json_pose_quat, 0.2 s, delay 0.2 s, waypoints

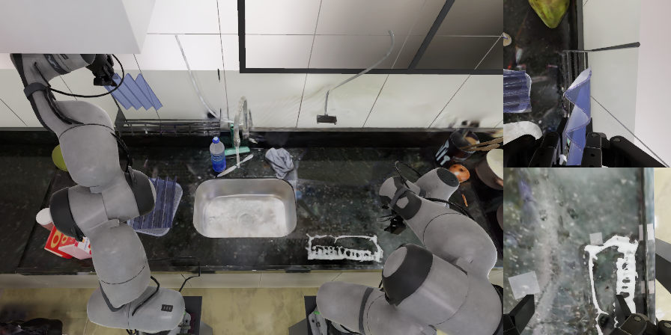R 328 -520 161, 2 12 -99, -99 14 0, 88. L 690 471 520, 28 -4 -96, 96 -4 28, 23. Camera -103 9 1257, 52 -1 -86, 0 -100 1
{"right": {"position": [0.328, -0.520, 0.161], "rotation": [0.046, -0.654, 0.754, 0.041], "gripper": 0.088}, "left": {"position": [0.690, 0.471, 0.520], "rotation": [0.111, 0.714, 0.686, 0.089], "gripper": 0.023}}

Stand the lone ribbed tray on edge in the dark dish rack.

{"right": {"position": [0.328, -0.519, 0.160], "rotation": [0.046, -0.656, 0.753, 0.038]}, "left": {"position": [0.708, 0.480, 0.519], "rotation": [0.091, 0.701, 0.701, 0.093], "gripper": 0.000}}
